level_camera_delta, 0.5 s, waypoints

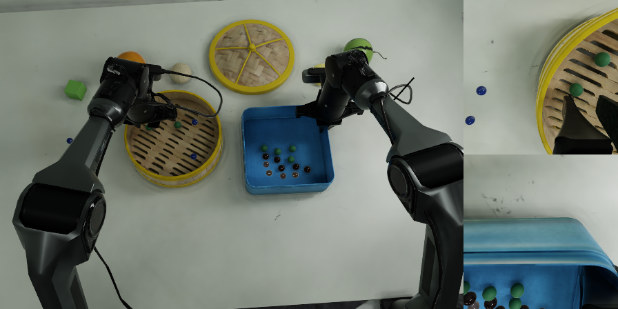R 205 830 381, 1 100 -8, 100 -1 5, 3. L -197 784 370, -6 99 8, 99 7 -12, 27. Camera 855, -1 94 35, 100 1 0

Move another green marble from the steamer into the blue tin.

R500500500500500500497 L499529505499500500501
